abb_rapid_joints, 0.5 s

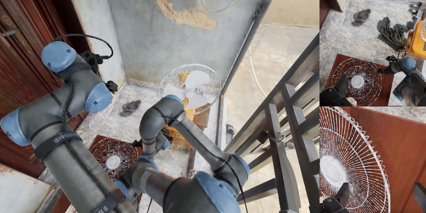R joints -44 -164 -103 11 116 48, 419 201 -59, -17 47 -87, -3 -88 -47, 87. L joints -44 -54 -110 -85 70 40, 374 273 667, 47 -1 -88, 2 -100 2, 88. Camera -103 27 1153, 63 0 -77, 0 -100 0
T_ROB_R: MoveAbsJ [-44.0,-163.7,-102.6,10.7,116.2,47.6], vmax, fine, tool0;
T_ROB_R: g_MoveTo 87.4;
T_ROB_L: MoveAbsJ [-44.2,-54.3,-110.5,-85.2,70.2,40.0], vmax, fine, tool0;
T_ROB_L: g_MoveTo 87.6;

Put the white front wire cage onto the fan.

T_ROB_R: MoveAbsJ [-44.5,-173.6,-103.1,32.7,121.9,43.1], vmax, fine, tool0;
